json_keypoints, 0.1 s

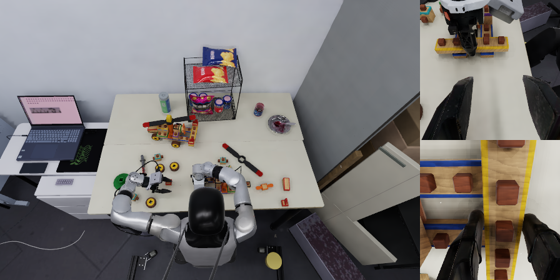R 276 40 37, 0 -1 -100, -3 100 -1, 31. L 226 180 136, 1 -86 -51, -100 -1 -1, 45. Camera -157 8 1169, 53 -2 -85, -1 -100 2
{"right": {"points": [275.5, 42.0, 157.0, 276.5, 14.9, 37.4, 275.2, 65.9, 36.7]}, "left": {"points": [225.0, 283.4, 197.0, 193.8, 179.7, 135.9, 259.0, 180.2, 136.5]}}

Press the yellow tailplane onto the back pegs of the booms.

{"right": {"points": [274.1, 41.2, 147.5, 273.5, 28.3, 27.7, 273.0, 48.3, 27.3]}, "left": {"points": [225.0, 283.4, 197.3, 193.8, 179.7, 136.1, 259.2, 180.3, 136.7]}}
